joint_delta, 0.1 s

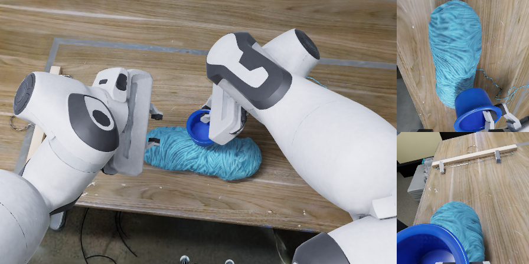R joints 31 18 -9 -121 56 126 -59, 495 45 181, -19 61 -77, 97 1 -23, 9. L joints -13 -15 7 -153 -58 138 -2, 421 142 248, 17 -61 -77, 98 0 22, 40. Camera 108 24 1040, 37 4 -93, 10 -100 0

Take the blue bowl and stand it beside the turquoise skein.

R509512509521508513516491 L500501500502500499500501
